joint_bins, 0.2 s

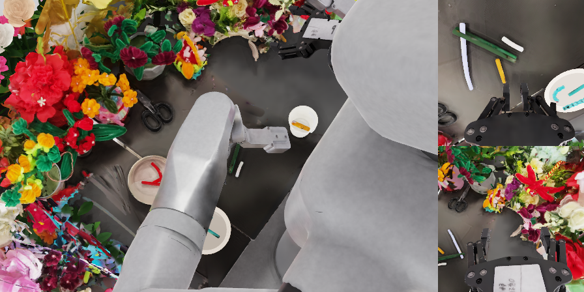R joints -57 13 1 -129 7 15 0, 268 -226 229, 82 11 -56, 15 -99 3, 70. L joints -34 16 89 -82 42 30 -69, 250 18 48, 0 0 -100, -75 66 0, 15. Camera 63 261 1249, 17 -23 -96, -81 -59 0

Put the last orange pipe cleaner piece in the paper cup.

128 128 128 128 128 128 128 255 129 123 126 133 127 134 128 55
